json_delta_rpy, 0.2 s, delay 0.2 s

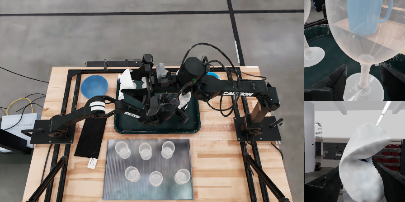R -12 87 536, -12 96 24, 99 11 2, 40. L 152 -150 43, 61 -72 -34, -76 -64 0, 39. Camera -302 4 1047, 42 1 -91, -1 -100 -1

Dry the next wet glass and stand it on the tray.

{"right": {"grip": 0.44}, "left": {"position": {"x": -16.4, "y": 20.2, "z": 13.7}, "grip": 0.50}}
